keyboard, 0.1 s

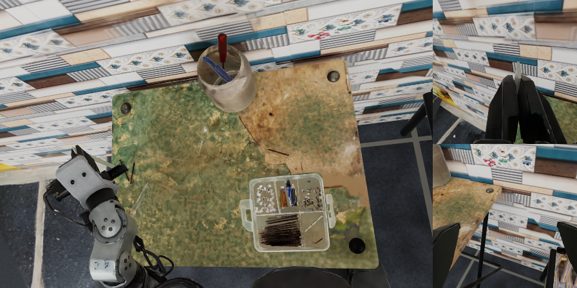R 267 678 101, -41 28 87, 91 6 42, 82. L -403 554 149, -57 12 81, 81 21 54, 2. Camera 870, -25 94 25, 97 25 0

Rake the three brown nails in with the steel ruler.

L> d7 f3 w5 k2 e3 j2 x2
